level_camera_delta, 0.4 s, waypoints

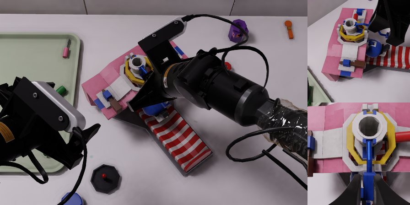R -7 691 372, -31 85 42, 80 0 59, 11. L -140 574 263, 49 61 62, 74 9 -67, 97. Camera 864, -1 90 43, 100 1 0

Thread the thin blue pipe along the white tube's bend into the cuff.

R499502500497500498489 L500500500500500500501
